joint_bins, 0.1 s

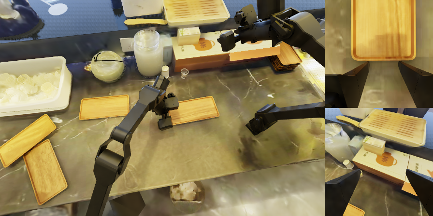R joints 1 69 73 -44 1 -1, 349 -395 283, 75 -1 -66, 1 -100 3, 86. L joints -55 145 127 -60 17 53, 270 -65 17, -12 -32 -94, -94 33 0, 56. Camera 23 105 732, 37 -21 -91, -51 -86 0

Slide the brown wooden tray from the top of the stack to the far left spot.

128 128 128 128 128 128 254 128 130 131 128 130 128 167
